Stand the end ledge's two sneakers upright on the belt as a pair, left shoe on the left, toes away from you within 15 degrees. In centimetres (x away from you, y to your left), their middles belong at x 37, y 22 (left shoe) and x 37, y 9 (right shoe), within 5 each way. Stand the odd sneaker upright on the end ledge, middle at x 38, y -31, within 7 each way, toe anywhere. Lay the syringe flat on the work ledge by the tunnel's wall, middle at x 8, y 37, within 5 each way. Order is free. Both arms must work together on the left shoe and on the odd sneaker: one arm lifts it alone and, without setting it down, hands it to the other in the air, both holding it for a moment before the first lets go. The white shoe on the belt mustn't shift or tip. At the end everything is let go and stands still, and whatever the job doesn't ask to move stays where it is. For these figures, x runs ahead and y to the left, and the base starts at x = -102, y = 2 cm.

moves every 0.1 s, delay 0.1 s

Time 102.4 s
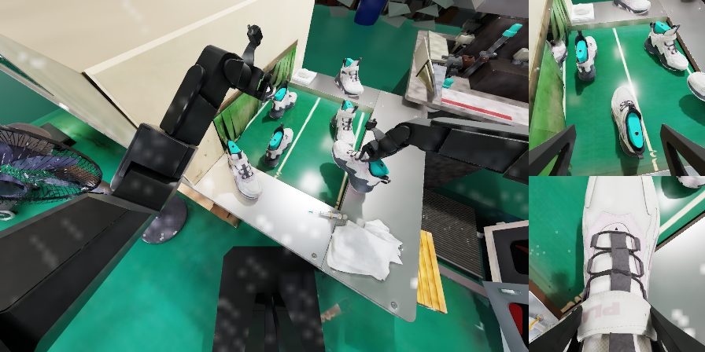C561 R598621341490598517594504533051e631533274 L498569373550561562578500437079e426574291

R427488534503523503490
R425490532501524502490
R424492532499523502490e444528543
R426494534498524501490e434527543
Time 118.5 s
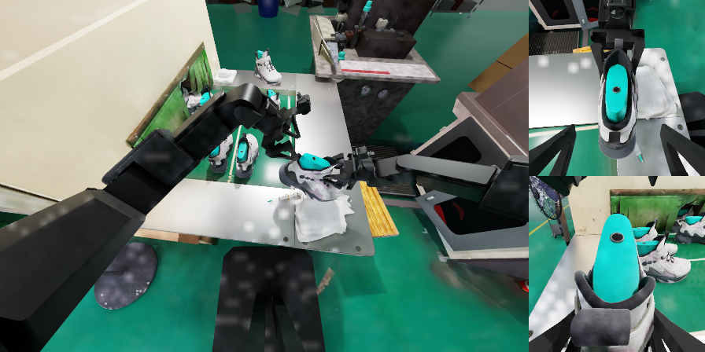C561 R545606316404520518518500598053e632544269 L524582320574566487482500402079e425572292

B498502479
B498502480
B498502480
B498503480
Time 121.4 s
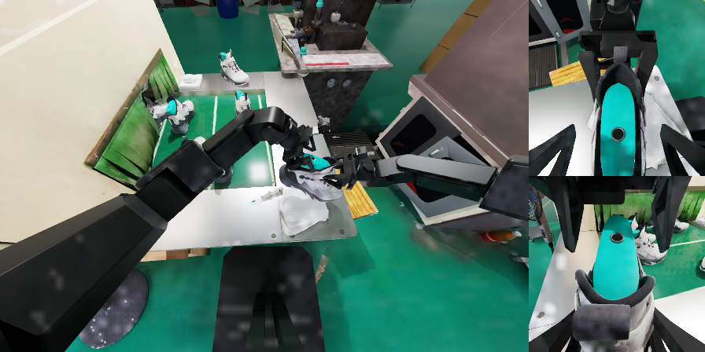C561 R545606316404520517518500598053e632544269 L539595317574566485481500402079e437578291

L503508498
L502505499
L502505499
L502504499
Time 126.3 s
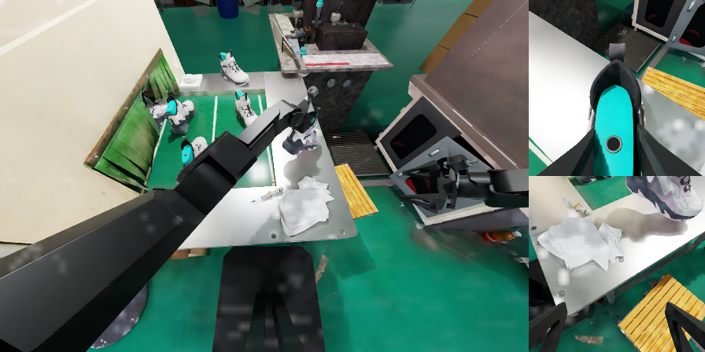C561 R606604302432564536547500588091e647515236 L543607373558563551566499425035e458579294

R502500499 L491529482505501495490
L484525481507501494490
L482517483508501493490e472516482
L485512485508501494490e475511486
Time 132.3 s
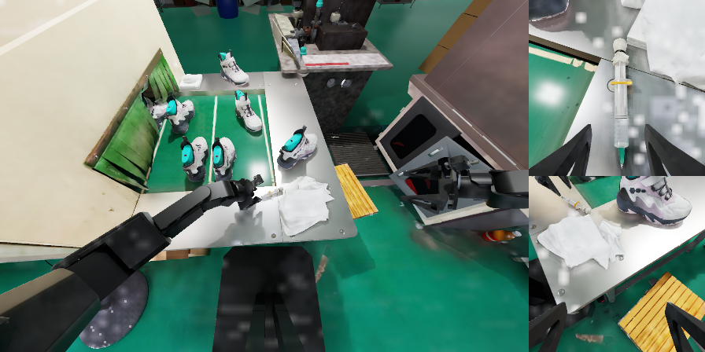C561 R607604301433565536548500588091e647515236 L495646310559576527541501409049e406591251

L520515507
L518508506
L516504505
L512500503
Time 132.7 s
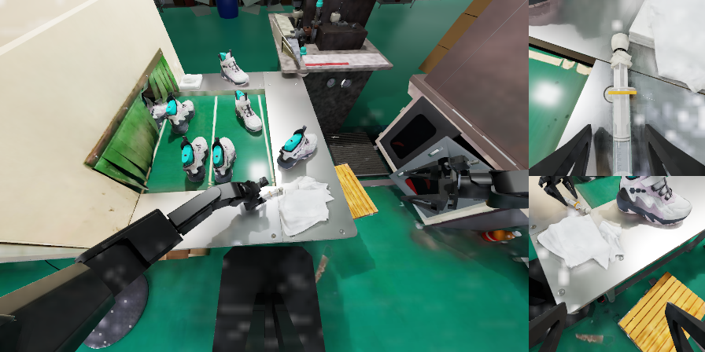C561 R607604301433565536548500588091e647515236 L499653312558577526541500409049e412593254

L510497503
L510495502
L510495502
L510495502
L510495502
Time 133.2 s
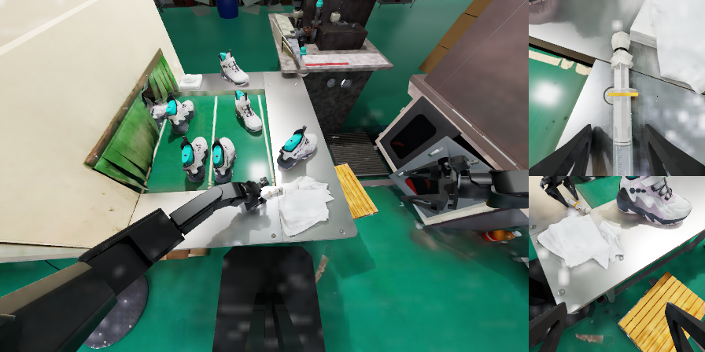C561 R607604301433565536548500588091e647515236 L500654312558577526541500409049e413594255

L508496501
L504497500
L501498500
L501498500
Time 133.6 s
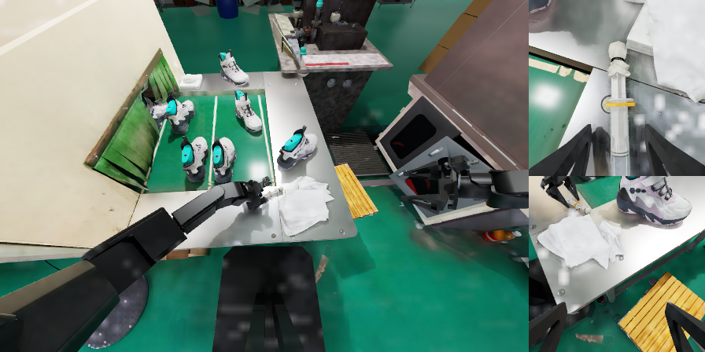C561 R607604301433565536548500588091e647515236 L502653312559576526540500408049e414594255

L501498501
L501498500
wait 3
L500499500500500500460
L500499500500500500460
L500500500500500500465
L500499500500500500485
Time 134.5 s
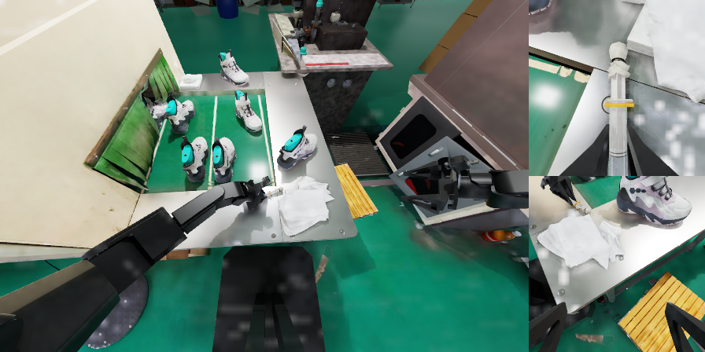C561 R607604301433565536548500588091e647515236 L502653312559576526540500408015e414594256

L500499500500500500486
L500499500500500500486
L499488500
L498477500500499500490
L484465500500492499490
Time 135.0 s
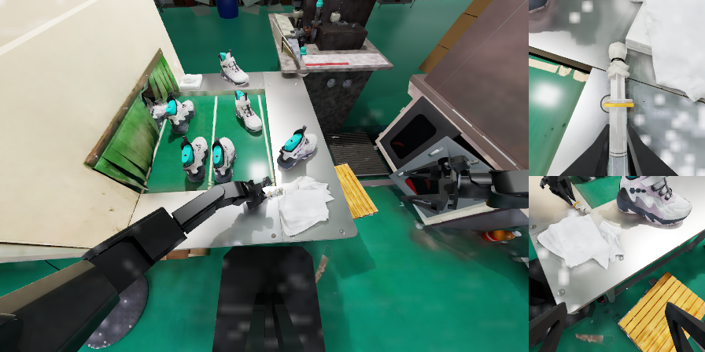C561 R607604301433565536548500588091e647515236 L502652312558577525539500408015e413594255

L467461501501485499490
L444472495501479499490
L436482489499475499490
L433487489499473500490
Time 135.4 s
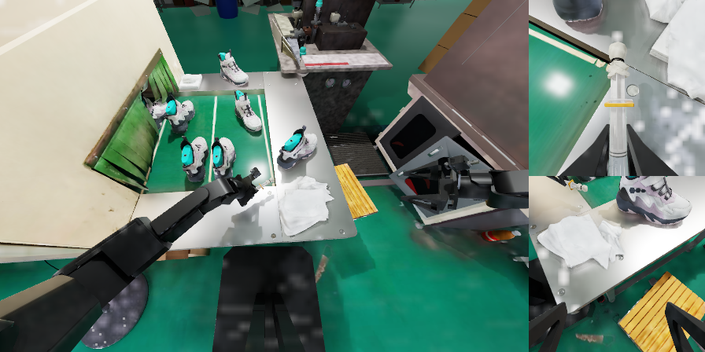C561 R607604301433565536548500588091e647515236 L489640313551576539560500420015e405592245

L434486492500473500490
L435487492500473500490
L434489491500473499490e486489453
L435493488500473500490e491490454
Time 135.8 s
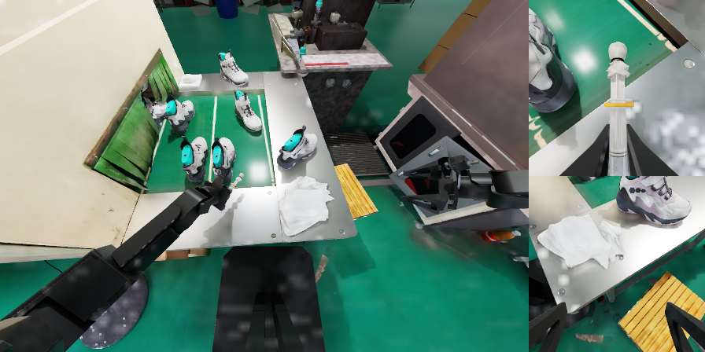C561 R607604301433565536548500588091e647515236 L463636311532577556587500450015e397589227

L435496487500472500490
L438498485500473500490
L437500484499473500490
L438503482499473499490
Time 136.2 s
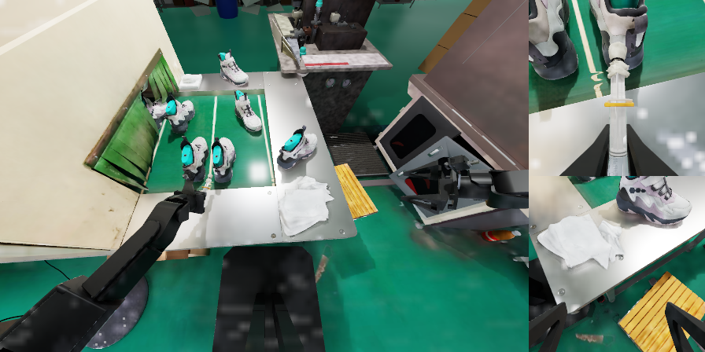C561 R607604301433565536548500588091e647515236 L438636307507577564599500488015e396587211

L440504482500472499490
L441507480500472500490
L443509479499472499490
L440512478498471499490e518507480
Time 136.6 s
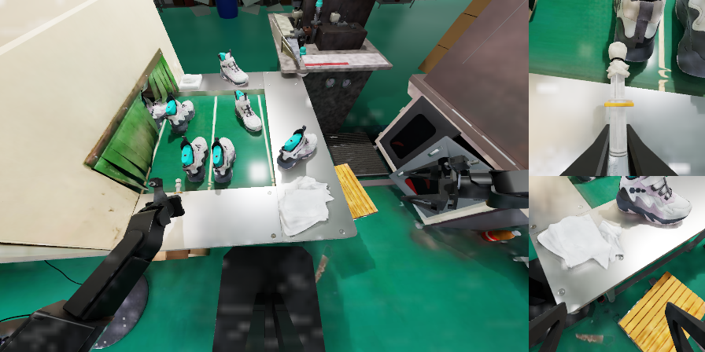C561 R607604301433565536548500588091e647515236 L414637301483576563596500527015e398586201

L439512480499472499490e519509486
L449514481499476499490
L456516483498480500490
L469519488499485499490
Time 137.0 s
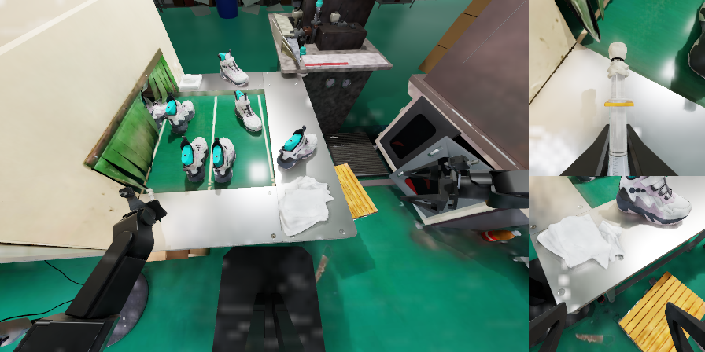C561 R607604301433565536548500588091e647515236 L393641294462576553582500558015e404589196

L478523493499489499490
L488523495499494499490
L493522497499497499490
L496517497
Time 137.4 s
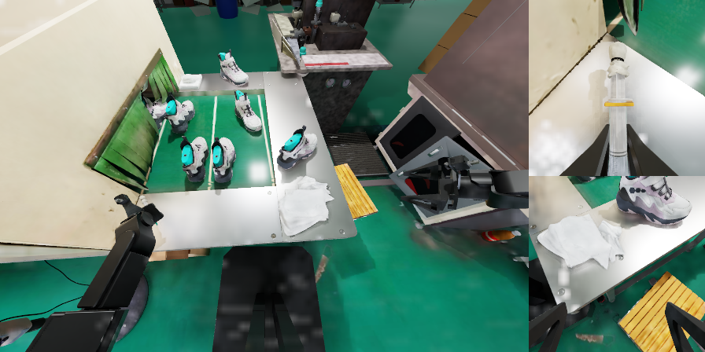C561 R607604301433565536548500588091e647515236 L386649292456576548574501567015e407592197

L497513498
L499506499
L499503499
hold
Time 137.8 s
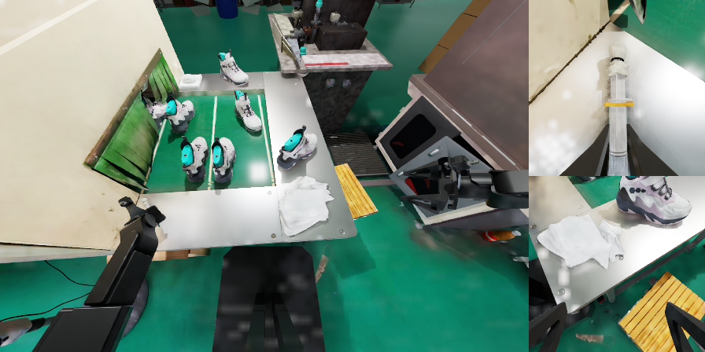C561 R607604301433565536548500588091e647515236 L385652292456576547574501568015e409593198

hold
hold
hold
hold
hold
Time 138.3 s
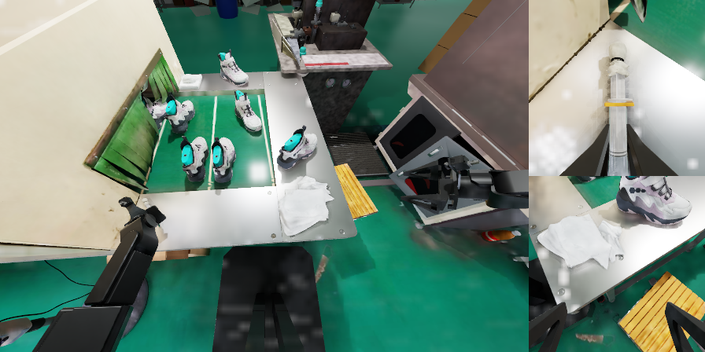C561 R607604301433565536548500588091e647515236 L385653292456577547574501568015e409593198

hold
L499499500500500500531
L499499500500500500531
L499499500500500500526
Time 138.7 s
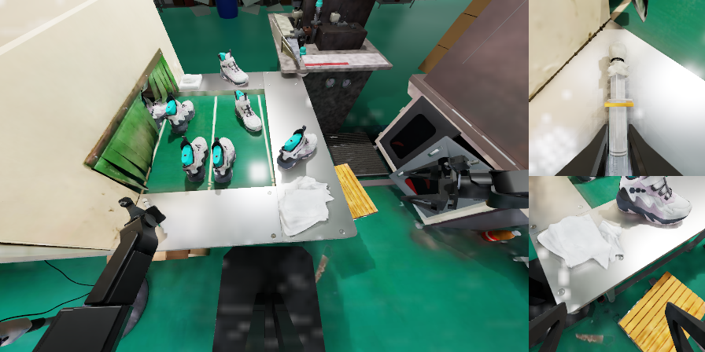C561 R607604301433565536548500588091e647515236 L385653292456577547573501568029e409593198

L499499500500500500507
hold
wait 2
L505491495
L509483489
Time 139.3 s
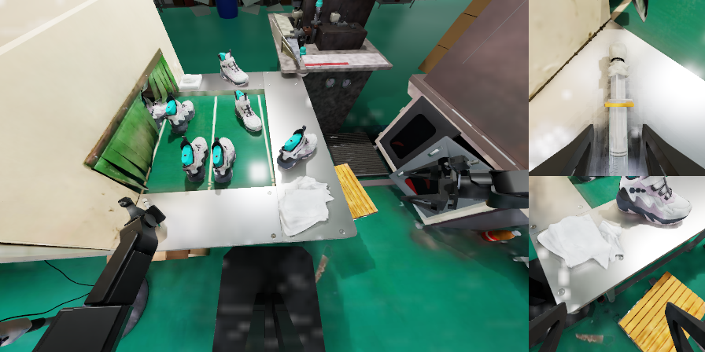C561 R607604301433565536548500588091e647515236 L385653291456577546573500568045e409593197

L522466483
L530456477
L540452481502503500500
L544453484503503499500
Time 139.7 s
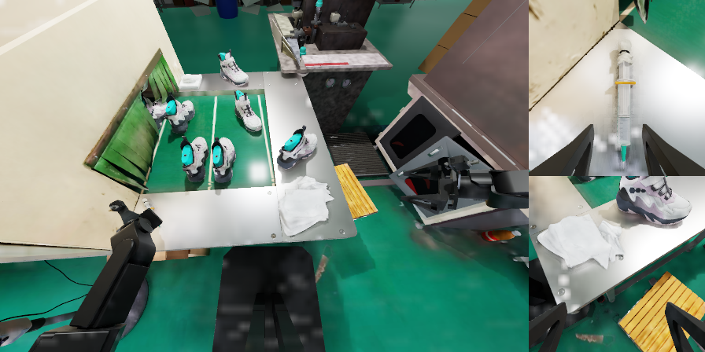C561 R607604301433565536548500588091e647515236 L391641284454577544571502570045e409590191

L537465489503503499500
L528476491502503499500
L515488495
L509495496
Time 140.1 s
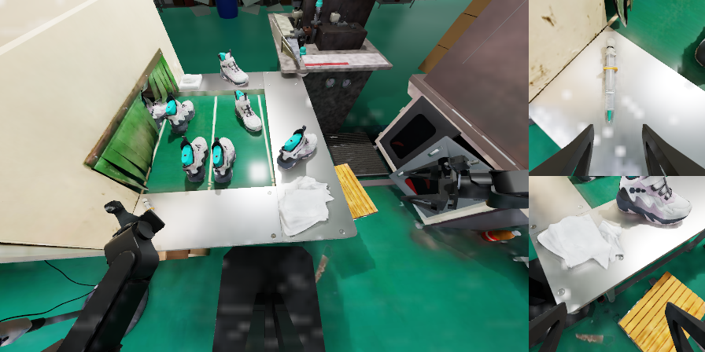C561 R607604301433565536548500588091e647515236 L401630280456576547573500568045e409589187

L505498497
L504499496
L504499497
L504499497
L504498497
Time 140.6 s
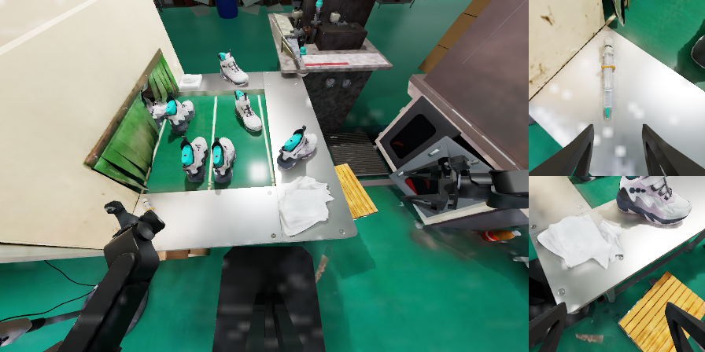C561 R607604301433565536548500588091e647515236 L402629280456576547573500568045e409588186

L503499498
hold
hold
hold
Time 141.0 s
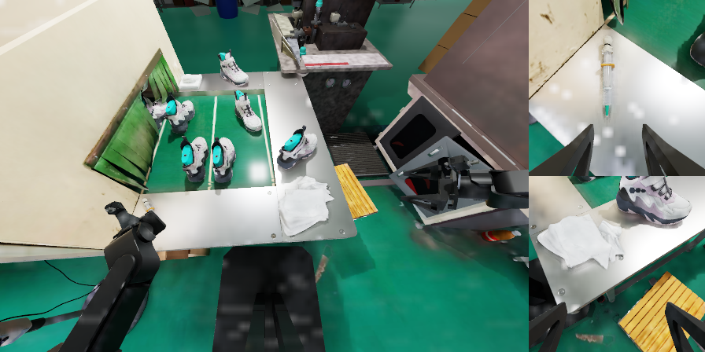C561 R607604301433565536548500588091e647515236 L403629279456576547574500568045e410588186

hold
hold
hold
hold
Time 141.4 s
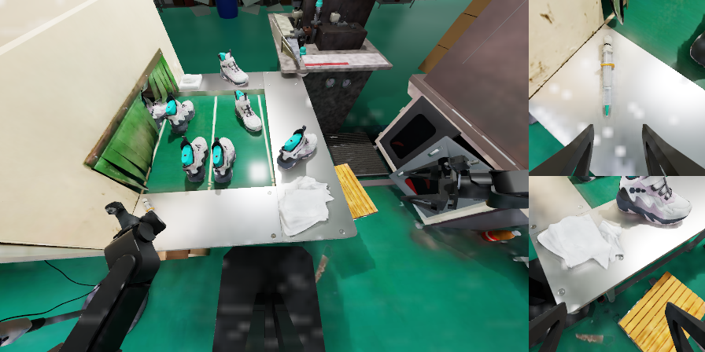C561 R607604301433565536548500588091e647515236 L403629279456576547574500568045e410588186

hold
hold
hold
hold
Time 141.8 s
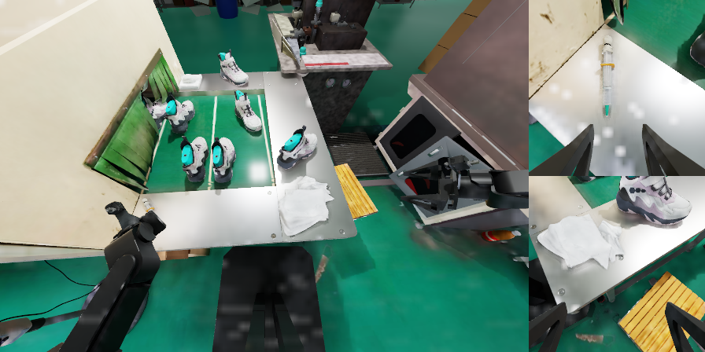C561 R607604301433565536548500588091e647515236 L403629279456576547574500568045e410588186

hold
hold
hold
hold
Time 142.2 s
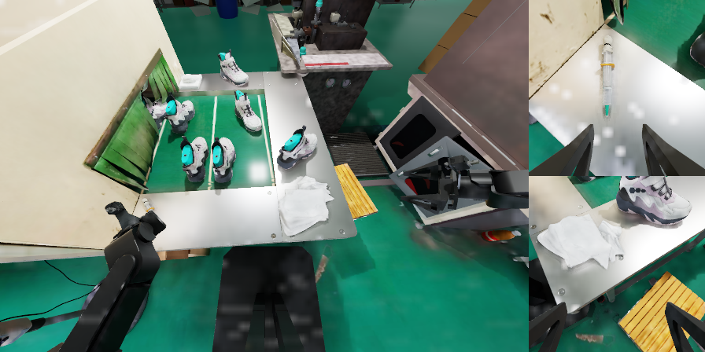C561 R607604301433565536548500588091e647515236 L403629279456576547574500568045e410588186

done
